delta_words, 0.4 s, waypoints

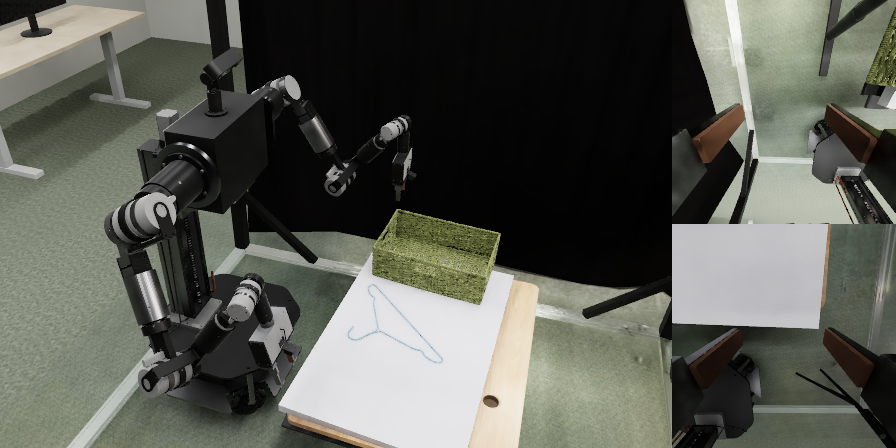R -138 1222 1093, 23 97 -6, -34 2 -94, 74. L 250 1194 1962, 2 100 1, -32 1 -95, 74. Base. Camera 1326, 0 56 83, 100 0 0

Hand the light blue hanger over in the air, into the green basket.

B506494500
